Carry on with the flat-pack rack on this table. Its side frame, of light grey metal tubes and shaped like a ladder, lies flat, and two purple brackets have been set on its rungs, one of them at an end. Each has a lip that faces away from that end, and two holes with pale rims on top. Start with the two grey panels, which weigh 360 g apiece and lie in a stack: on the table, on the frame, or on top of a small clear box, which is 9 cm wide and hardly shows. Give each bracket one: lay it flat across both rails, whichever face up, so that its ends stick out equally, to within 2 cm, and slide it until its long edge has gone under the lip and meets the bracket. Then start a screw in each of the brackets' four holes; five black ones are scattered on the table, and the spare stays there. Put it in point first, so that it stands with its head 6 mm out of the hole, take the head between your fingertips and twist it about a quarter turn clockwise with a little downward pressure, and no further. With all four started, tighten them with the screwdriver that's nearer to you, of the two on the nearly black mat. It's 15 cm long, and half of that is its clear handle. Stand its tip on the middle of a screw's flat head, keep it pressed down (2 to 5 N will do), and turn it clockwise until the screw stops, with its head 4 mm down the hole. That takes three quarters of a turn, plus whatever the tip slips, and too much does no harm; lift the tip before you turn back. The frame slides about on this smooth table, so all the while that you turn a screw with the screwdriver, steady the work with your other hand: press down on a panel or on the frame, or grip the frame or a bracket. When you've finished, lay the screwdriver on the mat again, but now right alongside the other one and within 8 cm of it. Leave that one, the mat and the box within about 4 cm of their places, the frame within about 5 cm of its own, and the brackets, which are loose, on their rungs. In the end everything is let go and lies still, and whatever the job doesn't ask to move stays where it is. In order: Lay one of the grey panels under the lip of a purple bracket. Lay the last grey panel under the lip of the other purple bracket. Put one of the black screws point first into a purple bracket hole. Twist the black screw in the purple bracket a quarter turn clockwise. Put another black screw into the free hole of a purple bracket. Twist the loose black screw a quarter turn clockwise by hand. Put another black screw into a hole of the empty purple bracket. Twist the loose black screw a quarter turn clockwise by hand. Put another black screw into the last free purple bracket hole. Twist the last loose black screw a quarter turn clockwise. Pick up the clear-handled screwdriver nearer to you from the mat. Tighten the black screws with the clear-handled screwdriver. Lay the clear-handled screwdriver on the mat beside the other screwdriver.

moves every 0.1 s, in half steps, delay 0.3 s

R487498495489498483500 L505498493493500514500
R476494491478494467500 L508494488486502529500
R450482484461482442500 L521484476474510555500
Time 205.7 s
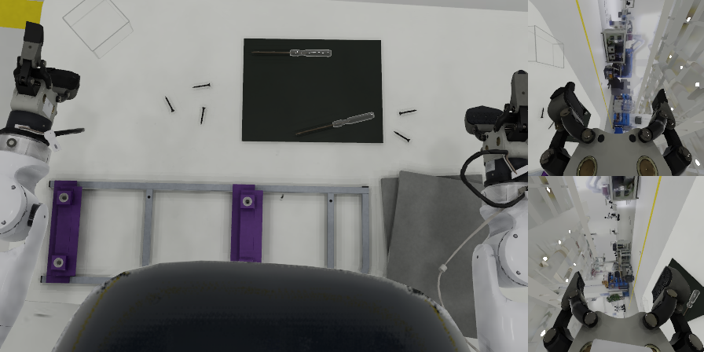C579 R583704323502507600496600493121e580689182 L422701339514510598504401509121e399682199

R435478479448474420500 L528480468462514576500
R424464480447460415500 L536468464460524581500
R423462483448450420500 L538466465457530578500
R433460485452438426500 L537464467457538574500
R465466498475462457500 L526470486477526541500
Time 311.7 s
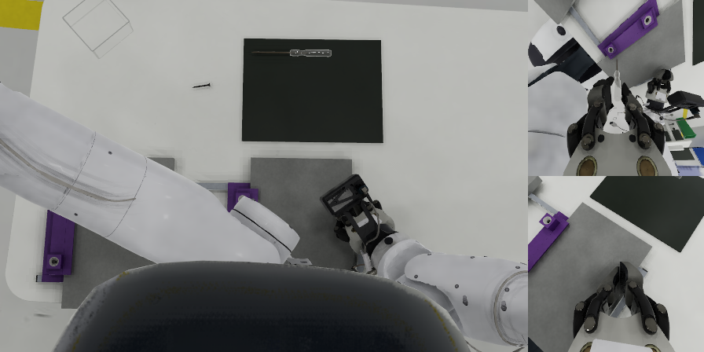C579 R529757288458566562582500557000e607655236 L493721260501600501559499581012e429617283

R502506494 L493508495
R502506494 L498506495
R502506494 L497506497
R502506494 L497506497e492516499
R502506494 L497504497e492518499
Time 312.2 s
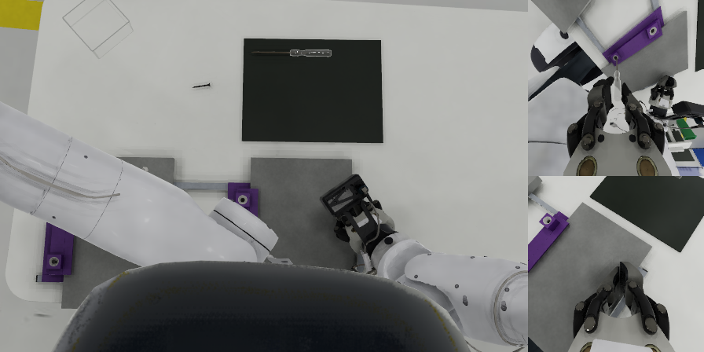C579 R529757288458566562582500557000e607655236 L488724259500600501558499581012e422621283

R502506494 L499504496
R502506494 L501504498
R502506494 L501504498
R502506494 L499506496
R502506494 L499506496
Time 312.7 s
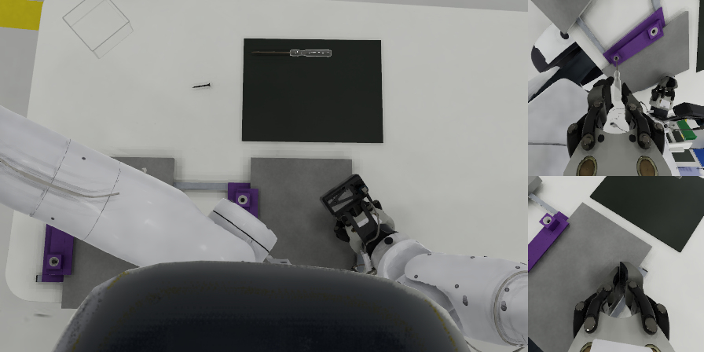C579 R529757288458566562582500557000e607655236 L488724259500600500558500581012e421623283

R502506494 L499506497
R502506494 L499504497
R502506494 L499504496e496512499
R502506494 L499504496e496512499
R502506494 L499504497
R502506494 L497504497
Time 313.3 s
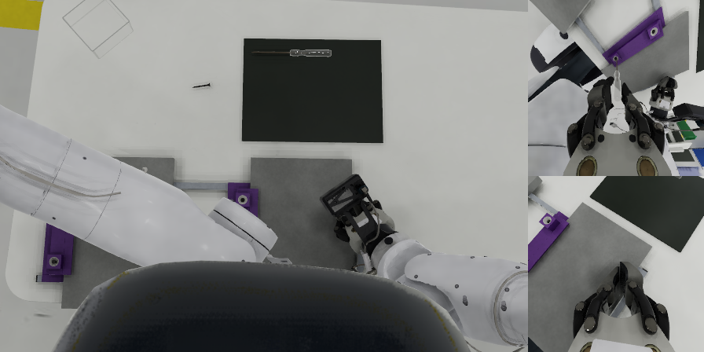C579 R529757288458566562582500557000e607655236 L488725259500600500558499581012e422624283

R502506494 L497504497
R502506494 L497504497
R502506494 L497504497
R502506494 L497502497
R502506494
R502506494
R502506494
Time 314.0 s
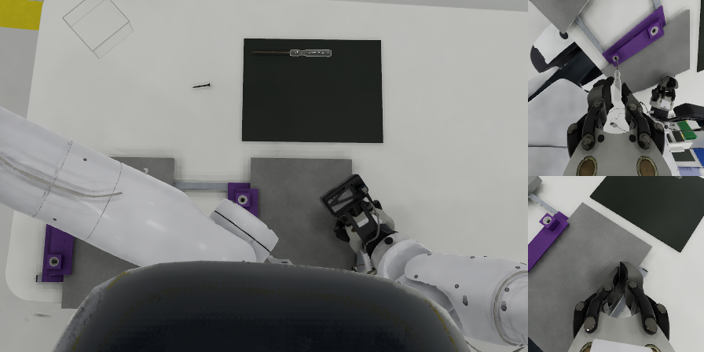C579 R529757288458566562582500557000e607655236 L488725259500600500559499581012e421625283

R502506494
R502506494 L498502499
R502506494 L500504500
R502506494
R502506494
R502506494
R502506494
R502506494
R502506494
R502506494
R502506494
R502506494
R502506494
R502506494
R502506494
R502506494
R502506494 L500502500
R502506494 L500504500
R502506494
R502506494
R502506494
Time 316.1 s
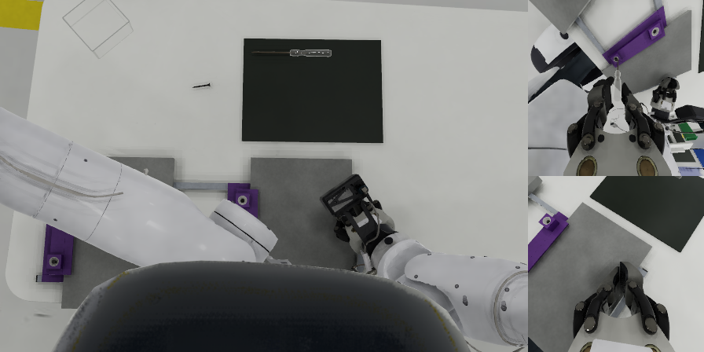C579 R529757288458566562582500557000e607655236 L488726259500600500559500581012e421626282

R502506494
R502506494
R502506494
R502506494
R502506494
R502506494
R502506494
R502506494
R502506494
R502506494
R502506494 L500502500
R502506494 L500504500
R502506494
R502506494
R502506494
R502506494
R502506494
R502506494
R502506494
R502506494
R502506494
R502506494
R502506494
R502506494
R502506494
R502506494 L498500499
R502506494 L498496499
R502506494 L498492499
R502506494 L498486499
R502506494 L499484497
R502506494 L501486498
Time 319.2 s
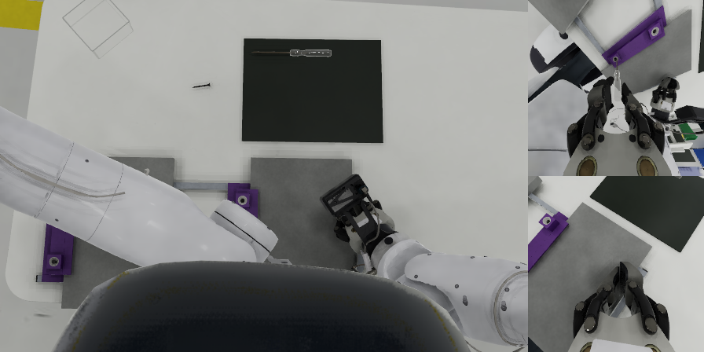C579 R529757288458566562582500557000e607655236 L488727259500600500558500581012e421626282

R502506494 L503490499
R502506494 L502494501
R502506494 L502494501e492506497
R502506494 L502496501
R502506494 L503496499
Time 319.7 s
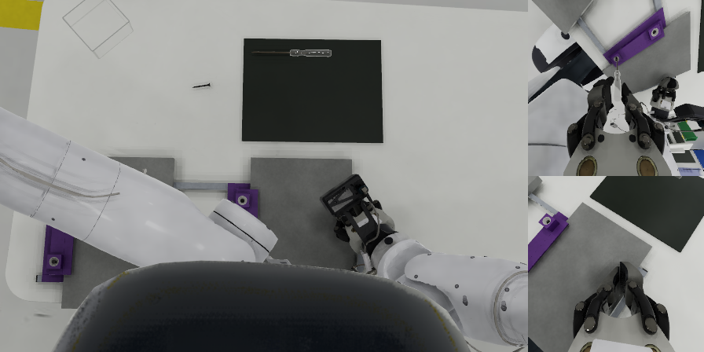C579 R529757288458566562582500557000e607655236 L488725259500600500558500581012e421625282

R502506494
R502506494
R502506494
R502506494
R502506494
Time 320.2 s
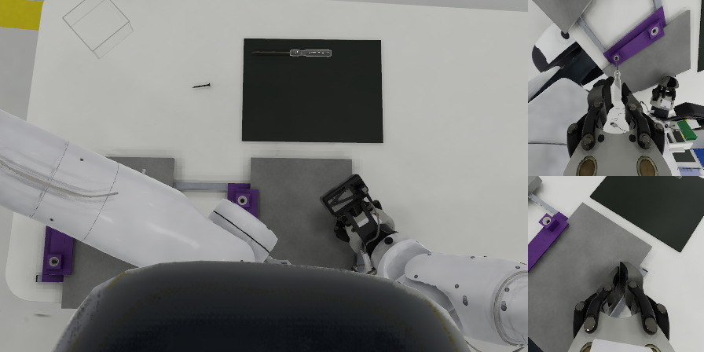C579 R529757288458566562582500557000e607655236 L488724259500600500559500581012e420625282

R502506494
R502506494
R502506494
R502506494 L499500496
R502506494 L501500492
R502506494 L500502494
R502506494 L501502496
R502506494 L501504498
R502506494 L501504498
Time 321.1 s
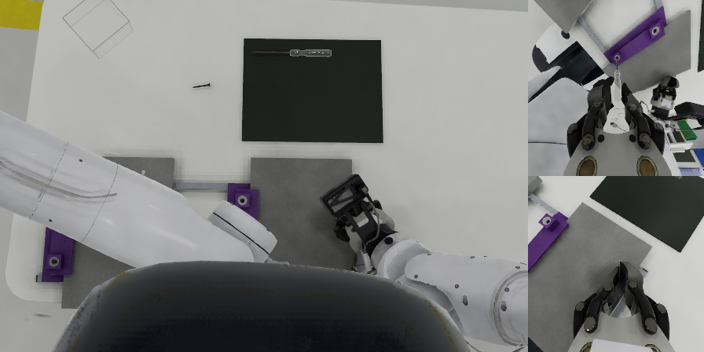C579 R529757288458566562582500557000e607655236 L488724258500600500558500581012e420626282

R502506494 L500504500
R502506494 L500504500
R502506494 L500506500
R502506494 L500506500
R502506494 L498506499
R502506494 L499504497
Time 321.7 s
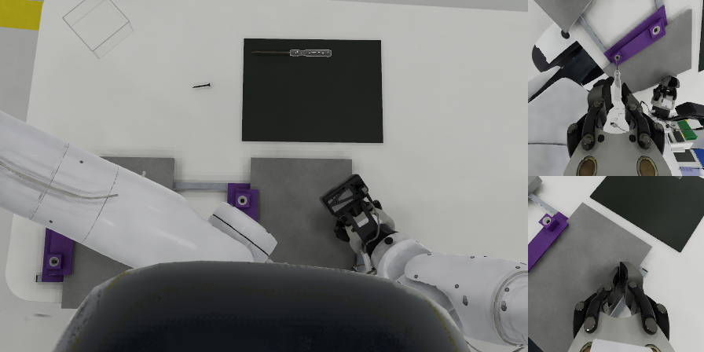C579 R529757288458566562582500557000e607655236 L488725258500600500559500581012e420626282

R502506494 L499504497
R502506494 L498504499
R502506494 L498504499
R502506494 L499504497
R502506494 L499504497
R502506494 L498504499
R502506494 L496504499
R502506494 L496504499
R502506494 L498504499
R502506494 L498504499
R502506494 L496504499
R502506494 L496504499
R502506494 L496504499
R502506494 L498504499499512504500
R502506494 L498504499499522504500
R502506494 L496504501499540502500
R502506494 L494504500499556502500
R502506494 L494504500499560502500
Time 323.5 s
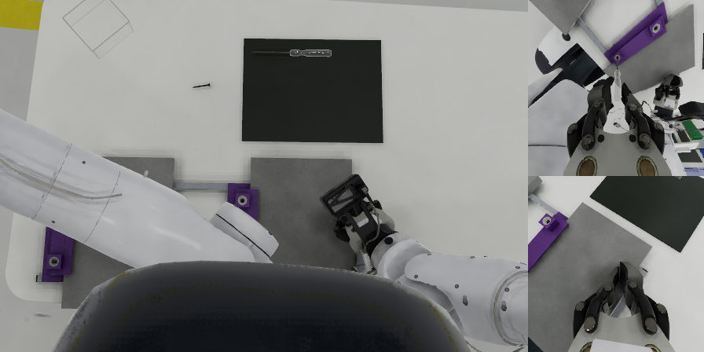C579 R529757288458566562582500557000e607655236 L488725258500600500563500577012e421626282

R502506494 L494504500499562502500e504496501
R502506494 L493504502499562502500e504496501
R502506494 L494504500499560502500
R502506494 L494504500499560502500
R502506494 L494504500499560502500
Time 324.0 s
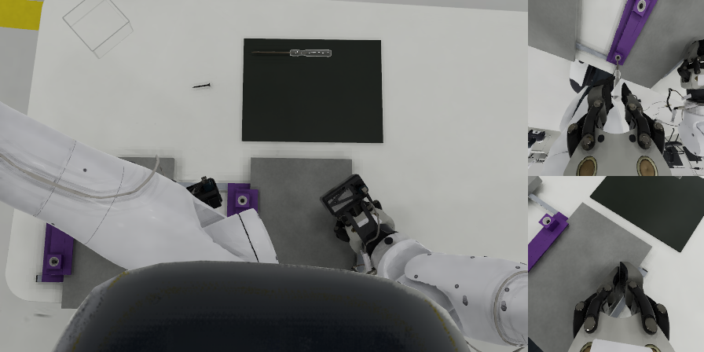C579 R529757288458566562582500557000e607655236 L488725258499600500594501534012e423623283

R502506494 L494504500500560500500e523464502
R502506494 L494504500500560500500e539442503
R502506494 L489504502501562503500
R502506494 L490504503501562503500
R502506494 L490504503501564503500e575420486
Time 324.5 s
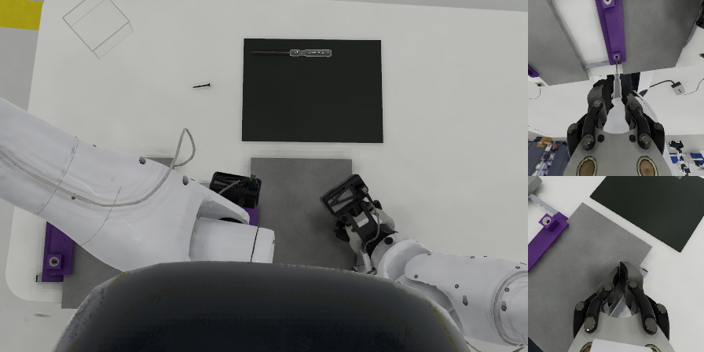C579 R529757288458566562582500557000e607655236 L487726257500600500597500477012e426619283

R502506494 L490502505503564503500e577424481
R502506494 L488502511505564504500
R502506494 L490502509503562503500
R502506494 L492502510503562503500
R502506494 L494502511503562503500
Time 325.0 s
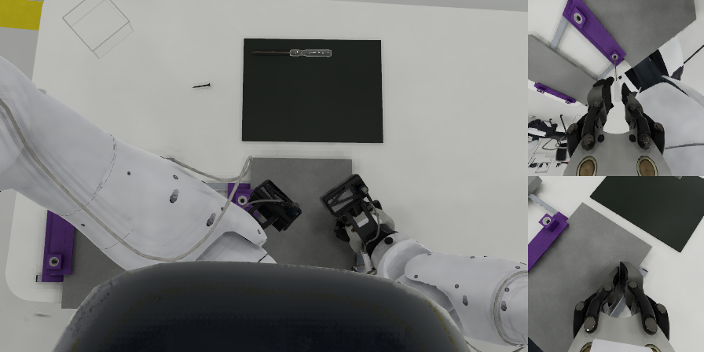C579 R529757288458566562582500557000e607655236 L487726256501600500568499426012e441602281

R502506494 L495502509502562501500
R502506494 L497502509502562501500e524484487
R502506494 L495502509502562501500e516490491
R502506494 L497502508502562501500
R502506494 L497502508502562501500
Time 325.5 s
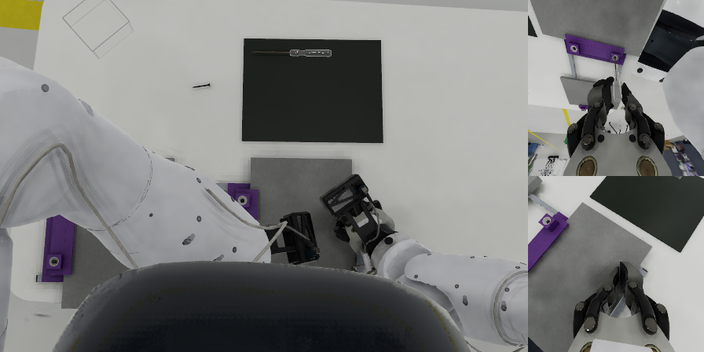C579 R529757288458566562582500557000e607655236 L486726257501600500515500401012e452593275

R502506494 L497502508502562501500e510496495
R502506494 L498502506502562501500e499502502
R502506494 L501502504500560500500
R502506494 L501502503500562500500
R502506494 L499502504502562501500e499504502
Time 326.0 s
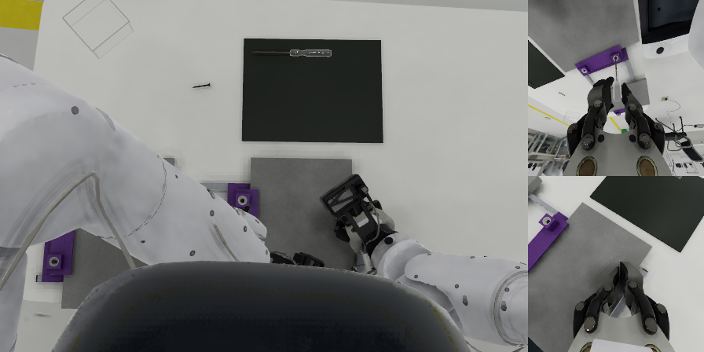C579 R529757288458566562582500557000e607655236 L486727258501600500457501410012e456591273

R502506494 L499502504502562501500e488510509
R502506494 L502502501500560500500
R502506494 L503502499500562500500
R502506494 L500502500499562502500e494506506
R502506494 L499502502499562502500e483512513
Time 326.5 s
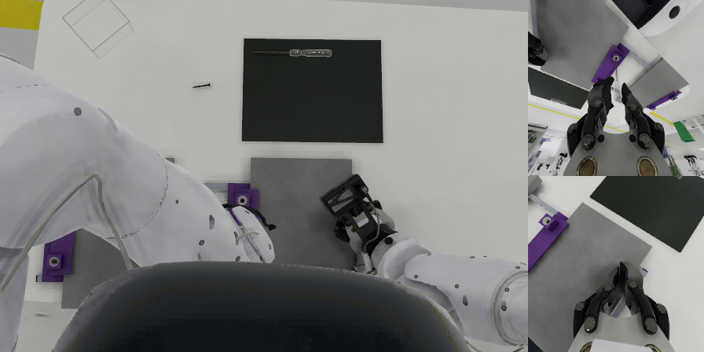C579 R529757288458566562582500557000e607655236 L486727259501600500414501449012e456591273

R502506494 L504502499498560499500
R502506494 L504502499500560500500
R502506494 L499502502500562500500e496504505
R502506494 L499502502500562500500e488508509
R502506494 L502502501500560500500
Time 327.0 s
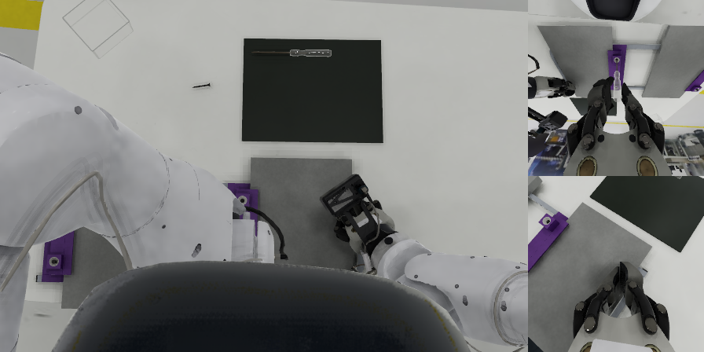C579 R529757288458566562582500557000e607655236 L487727259501600499400501506012e457591273

R502506494 L503500499500566500500
R502506494 L502500501500572500500e508496494
R502506494 L499500504502582501500e505498498
R502506494 L502500501501590498500
R502506494 L500502500500596500500
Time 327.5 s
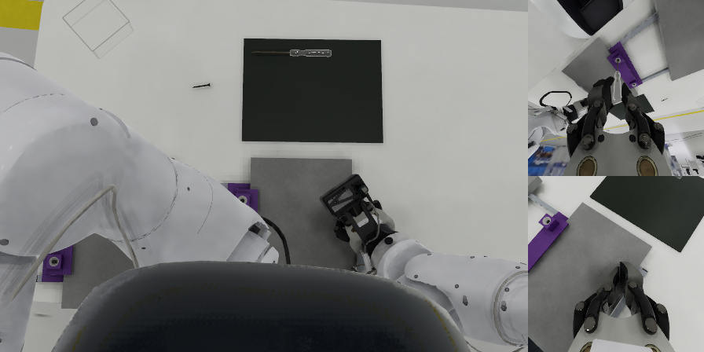C579 R529757288458566562582500557000e607655236 L488727259501600498422502563012e459590271

R502506494 L495502502501596503500e522492485
R502506494 L495502502504596501500e509498493
R502506494 L501502498501592498500
R502506494 L497502497499570502500
R502506494 L496500501501546503500e503500499
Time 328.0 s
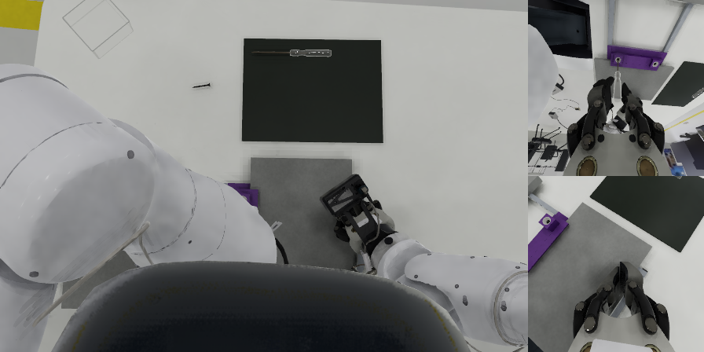C579 R529757288458566562582500557000e607655236 L488727258500600498499502600012e464588268

R502506494 L497500503502522501500e488504509
R502506494
R502506494
R502506494
R502506494
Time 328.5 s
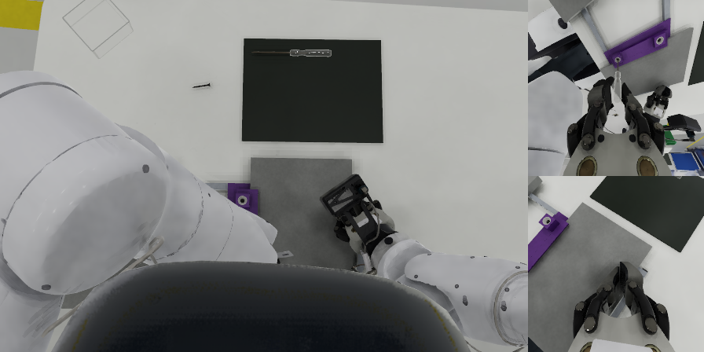C579 R529757288458566562582500557000e607655236 L488728258499600499544502590012e466588267

R502506494
R502506494
R502506494
R502506494
R502506494
R502506494
R502506494
R502506494
R502506494 L500492500
R502506494 L500482500
R502506494 L494472506500480500500
R502506494 L486468510502460501500
R502506494 L476478515502432501500e429498532
R502506494 L469490516499408502500e414514544
R502506494 L464496511497400501500
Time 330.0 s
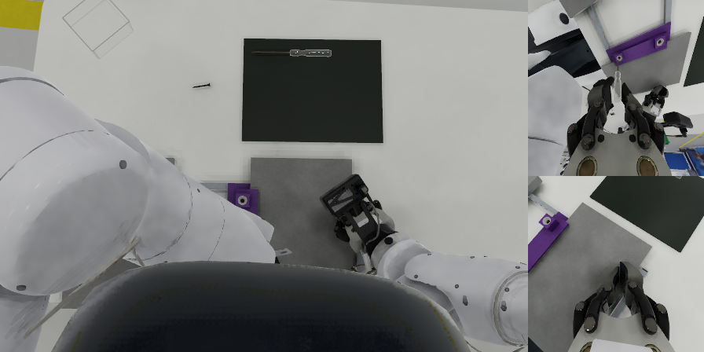C579 R529757288458566562582500557000e607655236 L487724258499600498534502594012e462586267

R502506494 L464496511499402502500
R502506494 L464494511500402500500
R502506494 L464494513498400499500
R502506494 L464494511498400499500
R502506494 L466494513500400500500
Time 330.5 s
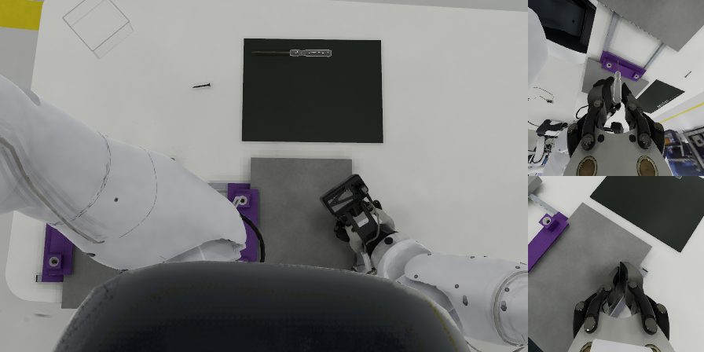C579 R529757288458566562582500557000e607655236 L478721263498600499452500588012e442589275

R502506494 L466494511498402499500
R502506494 L466494511498402499500
R502506494 L466494513500402500500e441510487
R502506494 L466494513500400500500e457494485
R502506494 L457494521501400503500
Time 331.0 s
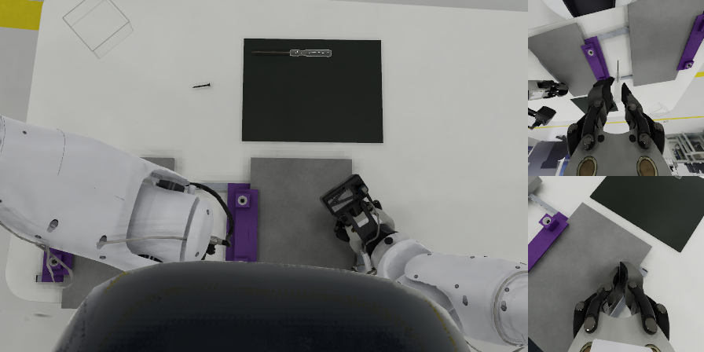C579 R529757288458566562582500557000e607655236 L468719267499600498401499513012e417597278

R502506494 L457494521501398503500
R502506494 L457494521501396503500
R502506494 L457494521501396503500
R502506494 L455494518499396502500e433524468
R502506494 L457494519499396502500e431530463
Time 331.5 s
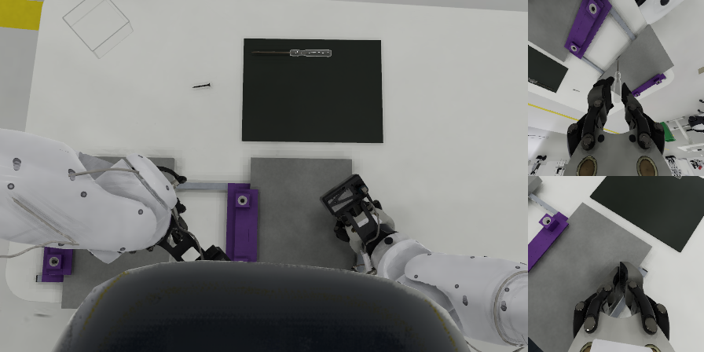C579 R529757288458566562582500557000e607655236 L459718270500600498432499426012e402600273

R502506494 L460496518500396500500
R502506494 L460496518499398502500
R502506494 L460496518499396502500
R502506494 L461496520502396501500e446536455
R502506494 L462498518500398500500e449540452
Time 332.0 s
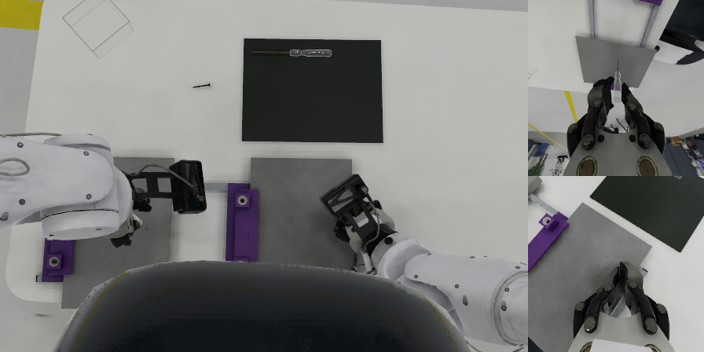C579 R529757288458566562582500557000e607655236 L448717275500600499524499403012e387605265

R502506494 L462500516498400499500
R502506494 L464500519500402500500
R502506494 L464500519502402501500
R502506494 L464500519501402503500
R502506494 L462502516499402502500
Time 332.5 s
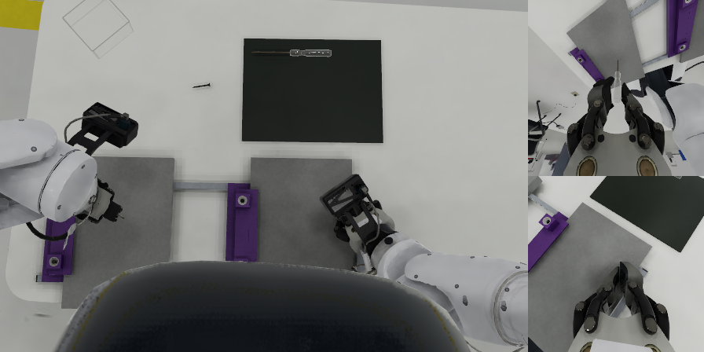C579 R529757288458566562582500557000e607655236 L438716279500600499593499464012e375612254

R502506494 L450502522501392504500
R502506494 L438502525499376508500e495472483
R502506494 L430506524497362508500e489488477
R502506494 L424508522495352509500e486498474
R502506494 L419512520494342511500e486502474
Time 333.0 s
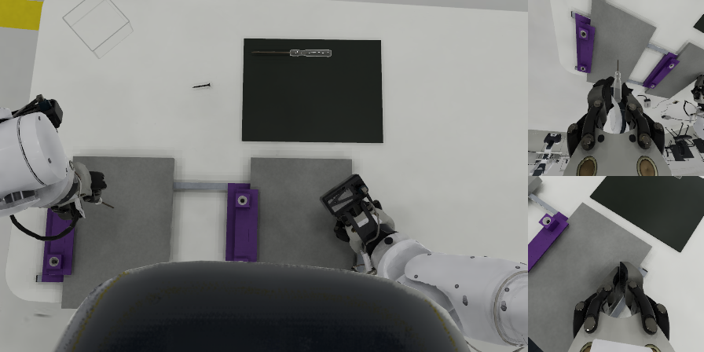C579 R529757288458566562582500557000e607655236 L433716283503600499593497537012e372611249

R502506494 L414516516492336510500e485508476
R502506494 L420518505490358511500e487510478
R502506494 L431516497488388511500e489512483
R502506494 L462510493492444506500
R502506494 L490502499497490501500
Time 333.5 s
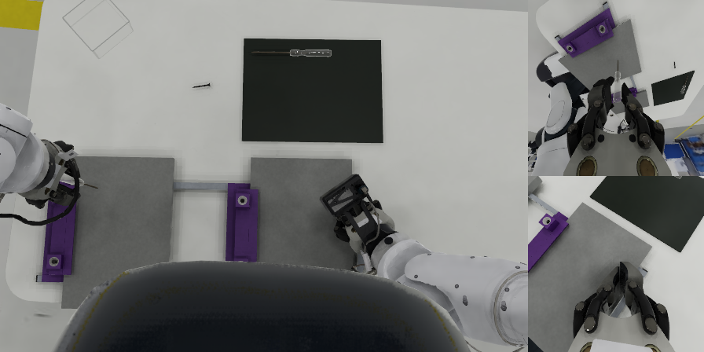C579 R529757288458566562582500557000e607655236 L424718289503600503529496596012e370610246

R502506494
R502506494
R502506494
R502506494
R502506494
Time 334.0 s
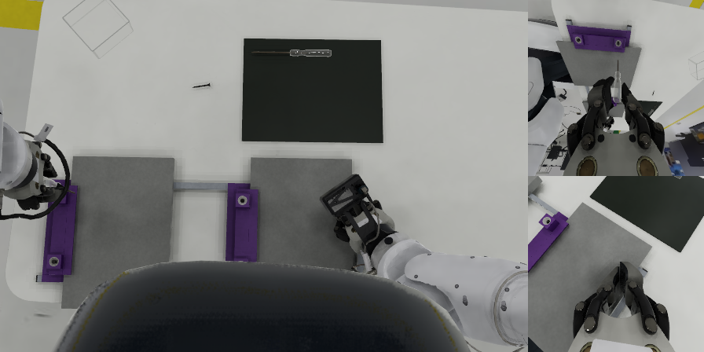C579 R529757288458566562582500557000e607655236 L417720289500600498493502600012e369612244

R502506494
R502506494
R502506494
R502506494
R502506494
R502506494
R502506494 L491506501
R502506494 L483512500
R502506494 L467522497497498503500
R502506494 L457530495497498503500
R502506494 L467524497
R502506494 L481516493497498501500
R502506494 L491508495
R502506494 L496506494
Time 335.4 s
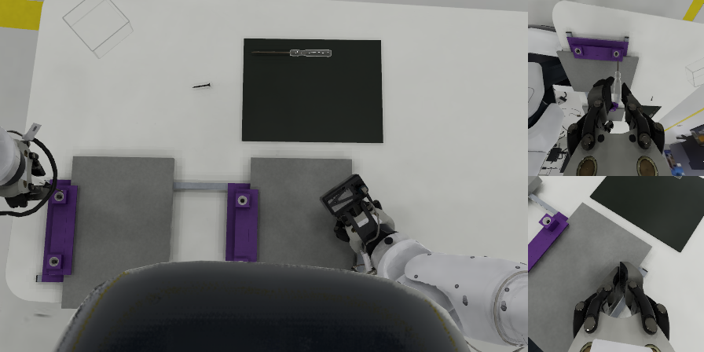C579 R529757288458566562582500557000e607655236 L411723289498600498494502600012e369613243

R502506494 L499504496
R502506494 L499502496
R502506494 L499502497
R502506494 L499502497
R502506494 L501502498
R502506494
R502506494
R502506494
R502506494
R502506494
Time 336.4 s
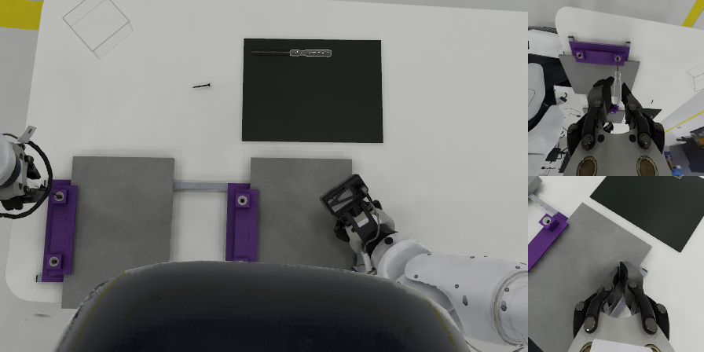C579 R529757288458566562582500557000e607655236 L409725289498600497493503600012e368613243

R502506494
R502506494 L500502500
R502506494
R502506494 L498502499
R502506494 L498502499
R502506494 L500504500
R502506494
R502506494 L499504497
R502506494 L498504495
R502506494 L498506495
R502506494 L498506493497500501500
R502506494 L498506493
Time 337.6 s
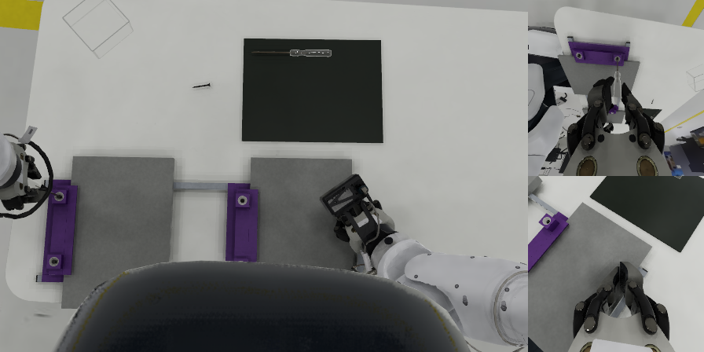C579 R529757288458566562582500557000e607655236 L409725289498600497493503600012e368613243

R502506494 L496506492
R502506494 L496506492
R502506494 L496504492
R502506494 L496504492
R502506494 L496504492
